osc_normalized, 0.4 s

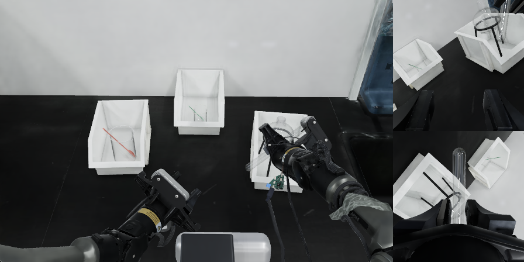R 481 -167 189, 79 17 -59, 38 61 69, 17. L 376 35 185, 84 -49 -21, -53 -74 -41, 39. Camera -193 -2 843, 75 1 -66, 2 -100 0

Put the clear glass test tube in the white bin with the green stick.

[-0.076, 0.296, 0.066, 0.018, -0.062, 0.179, 0.96, 0.000, 0.000, 0.000, 0.000, 0.000, 0.000, 0.19]
